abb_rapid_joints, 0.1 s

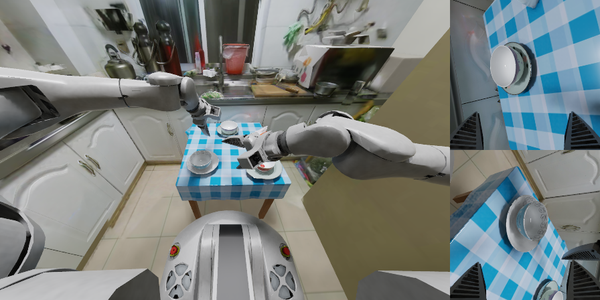R joints -1 -77 -56 -165 -14 -39 51, 420 -4 166, 52 52 -67, 47 49 74, 118. L joints -46 54 98 -123 -8 55 -39, 662 108 164, 65 -16 -74, -72 18 -67, 119. Base. Head 0 42. Camera 41 25 535, 74 0 -67, 0 -100 1
T_ROB_R: MoveAbsJ [-0.8,-76.9,-55.9,-164.7,-14.3,-38.9,51.5], vmax, fine, tool0;
T_ROB_R: g_MoveTo 118.1;
T_ROB_L: MoveAbsJ [-45.7,53.5,98.4,-123.2,-7.7,55.0,-39.4], vmax, fine, tool0;
T_ROB_L: g_MoveTo 118.8;
Set_base [0.0,0.0,0.0];
Set_head [-0.1,42.5];

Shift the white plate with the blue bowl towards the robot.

T_ROB_R: MoveAbsJ [-3.6,-78.1,-52.8,-164.5,-12.6,-37.3,51.3], vmax, fine, tool0;
T_ROB_R: g_MoveTo 120.0;
T_ROB_L: MoveAbsJ [-45.8,53.5,98.4,-123.3,-7.7,55.0,-39.4], vmax, fine, tool0;
T_ROB_L: g_MoveTo 119.9;
Set_head [0.0,42.3];
